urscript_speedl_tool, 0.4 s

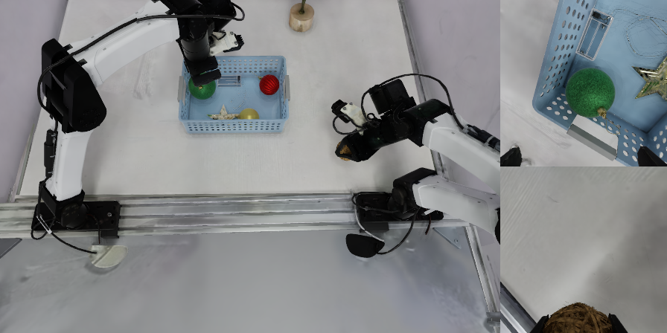R 244 799 377, -43 89 13, 71 25 66, 43. L -123 714 566, -6 95 30, 39 30 -87, 90. Camera 876, 0 93 38, 100 0 0

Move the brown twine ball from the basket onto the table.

speedl(in_tool([-0.002, 0.001, 0.003, 0.00, 0.00, 0.00]), a=5) # right
rq_move(156) # right
speedl(in_tool([-0.003, -0.003, 0.002, 0.01, 0.00, 0.01]), a=5) # left
rq_move(5) # left
